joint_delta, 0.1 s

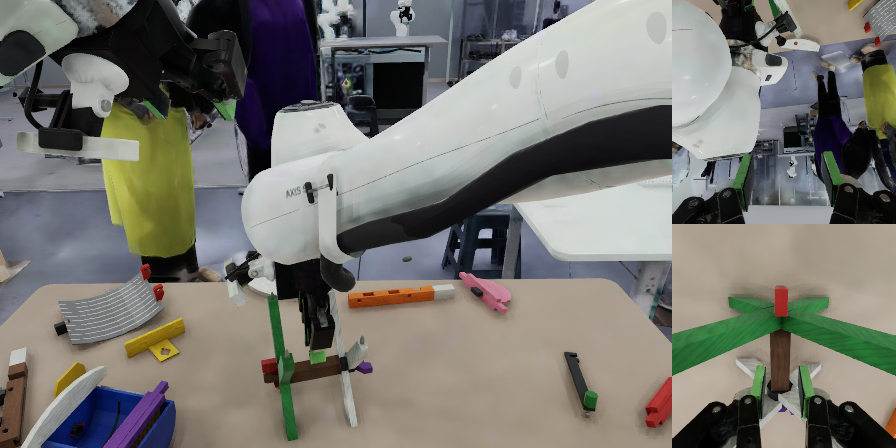R joints 53 18 -12 -102 4 121 -64, 473 26 100, 0 3 -100, 96 27 1, 32. L joints -60 -41 7 -129 43 122 125, 388 123 461, 73 -11 -67, 14 99 -1, 62. Camera -90 -28 567, 90 3 -44, 3 -100 -2

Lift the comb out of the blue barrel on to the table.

R500499500497499501501499 L500500500500500500500499
